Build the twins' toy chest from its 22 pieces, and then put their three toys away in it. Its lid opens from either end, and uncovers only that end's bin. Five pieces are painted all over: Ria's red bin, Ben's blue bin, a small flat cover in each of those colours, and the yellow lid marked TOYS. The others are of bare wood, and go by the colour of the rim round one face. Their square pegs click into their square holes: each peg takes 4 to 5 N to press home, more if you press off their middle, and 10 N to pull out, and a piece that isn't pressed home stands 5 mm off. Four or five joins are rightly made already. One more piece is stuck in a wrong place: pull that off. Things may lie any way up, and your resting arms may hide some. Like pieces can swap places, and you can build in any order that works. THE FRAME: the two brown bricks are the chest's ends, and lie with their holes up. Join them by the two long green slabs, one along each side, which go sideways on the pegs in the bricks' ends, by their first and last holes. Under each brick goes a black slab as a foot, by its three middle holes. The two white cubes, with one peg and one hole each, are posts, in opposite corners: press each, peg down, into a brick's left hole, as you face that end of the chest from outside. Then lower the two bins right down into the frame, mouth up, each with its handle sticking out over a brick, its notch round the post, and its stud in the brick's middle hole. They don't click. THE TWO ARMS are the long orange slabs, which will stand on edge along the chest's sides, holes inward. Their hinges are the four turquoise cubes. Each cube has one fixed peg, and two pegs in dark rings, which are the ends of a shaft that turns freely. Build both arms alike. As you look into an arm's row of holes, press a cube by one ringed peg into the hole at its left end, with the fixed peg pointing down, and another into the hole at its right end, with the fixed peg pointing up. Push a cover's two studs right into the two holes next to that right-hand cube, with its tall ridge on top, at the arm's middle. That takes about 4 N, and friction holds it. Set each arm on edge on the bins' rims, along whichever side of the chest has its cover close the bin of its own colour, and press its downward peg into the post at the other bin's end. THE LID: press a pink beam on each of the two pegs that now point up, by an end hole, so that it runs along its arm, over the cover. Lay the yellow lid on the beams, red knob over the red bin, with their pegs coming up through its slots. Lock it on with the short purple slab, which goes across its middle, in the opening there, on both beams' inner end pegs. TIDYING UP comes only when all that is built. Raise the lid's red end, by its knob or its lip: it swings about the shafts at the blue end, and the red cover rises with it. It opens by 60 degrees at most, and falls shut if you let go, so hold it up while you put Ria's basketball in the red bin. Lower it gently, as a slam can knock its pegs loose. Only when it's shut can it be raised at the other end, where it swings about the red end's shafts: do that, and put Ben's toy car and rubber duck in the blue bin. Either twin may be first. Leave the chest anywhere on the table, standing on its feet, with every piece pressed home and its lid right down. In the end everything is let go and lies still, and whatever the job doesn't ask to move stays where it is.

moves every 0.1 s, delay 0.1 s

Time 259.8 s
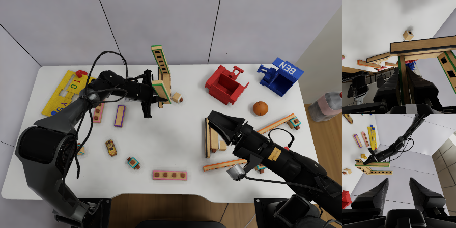C567 R519620303420505560487401491055 L488678344571569514499481598015

R515508514486511505500 L488516531492489498490
R515509513486511504500 L488516530493490497490
R517510513485512504500 L487518530493490497490
R519511513483513505500 L486519529493490497490
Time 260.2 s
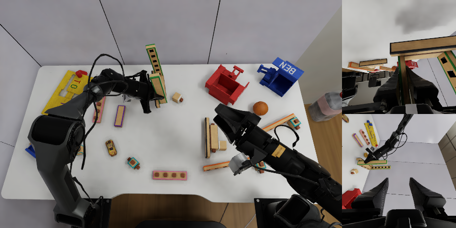C567 R524621307427508568494400505055 L484689351570571513488494599015

R515511511486510504500 L489511524495492497490
R517514510485511504500 L494509518498495497490
R519515511483513504500 L498510513501497497490
R523517512481515505500 L500502511503498497490
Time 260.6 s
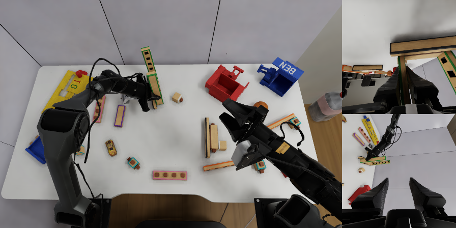C567 R529622310434514574502402520055 L480698356569572512481502598015

R525520511479516505500 L500496510503498497490
R525523509479516504500 L499496509502498498490
R526524508479516503500 L498496508502498499490
R525526505478516502500 L498496508502498499490
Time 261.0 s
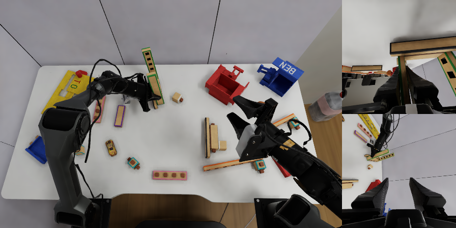C567 R536627313445526579512409539055 L480699356570571512481502598015

R525527502478515502500 L498496508502498499490
R524530499477514501500 L498496508502498499490
R523532496476513500500 L498496508502498499490
R520533492476512498500 L498496508502498499490
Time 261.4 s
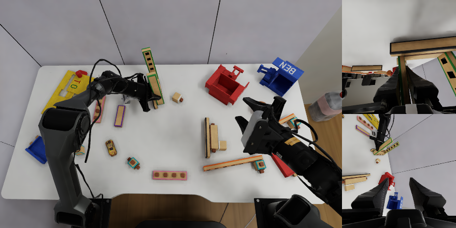C567 R544634314456542579523420555055 L480699356570571513481502598015

R519534489476510496500 L498497507
R518535486475509494500 L499497505
R516536483474507494500 L499497503
R512537480473504493500 L499498502
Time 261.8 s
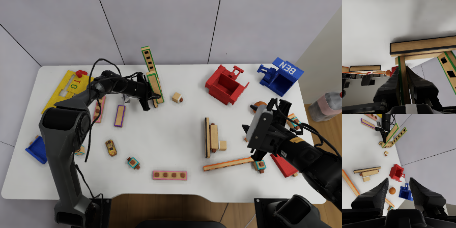C567 R550641310466560572530435569055 L480699358570570514480500598015

R509534480475502493500 L499497502
R506528482480500494500 L499497502
R504524484483498494500 L499497502
R504521486486497494500 L499497501
